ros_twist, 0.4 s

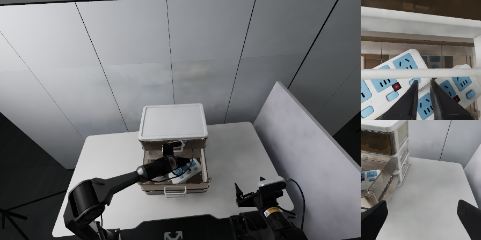R 108 -304 267, 88 5 -46, 11 -99 9, 100. L 284 -22 168, 50 -20 -84, -4 -98 21, 16. Camera -118 -29 920, 67 -4 -74, -9 -100 -3

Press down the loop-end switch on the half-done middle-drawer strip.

right_twist: {linear: {x: 0.000, y: 0.000, z: 0.000}, angular: {x: 0.00, y: 0.00, z: 0.00}}
right_gripper: {position: 0.100}
left_twist: {linear: {x: -0.001, y: -0.001, z: -0.044}, angular: {x: 0.10, y: 0.04, z: -0.02}}
left_gripper: {position: 0.015}
